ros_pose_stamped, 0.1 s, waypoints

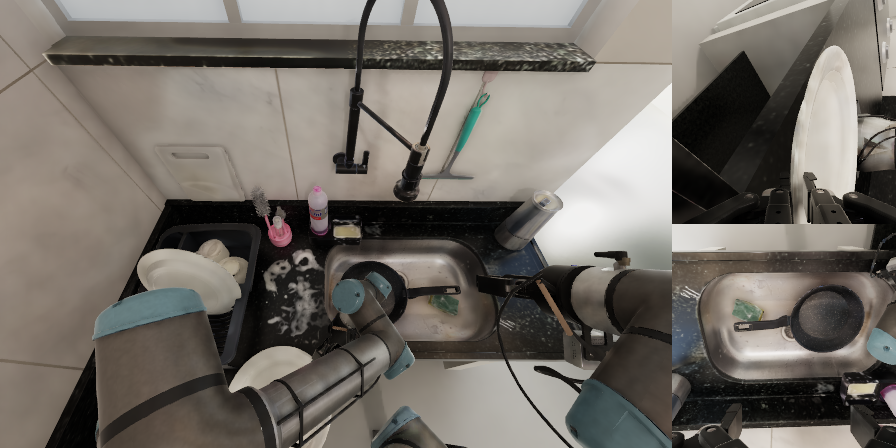R 373 -361 415, 47 2 -88, 1 100 3, 88. L 265 13 40, -58 58 -57, -40 40 82, 13. Camera 190 -42 866, 57 -1 -82, 0 -100 1
right_pose: {position: {x: 0.3727, y: -0.3612, z: 0.4145}, orientation: {x: 0.009, y: 0.970, z: 0.012, w: 0.244}}
right_gripper: {position: 0.0876}
left_pose: {position: {x: 0.2650, y: 0.0127, z: 0.0400}, orientation: {x: 0.340, y: -0.817, z: -0.430, w: 0.179}}
left_gripper: {position: 0.0135}

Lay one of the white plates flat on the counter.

left_pose: {position: {x: 0.2684, y: 0.0105, z: 0.0320}, orientation: {x: 0.342, y: -0.819, z: -0.425, w: 0.175}}
left_gripper: {position: 0.0004}
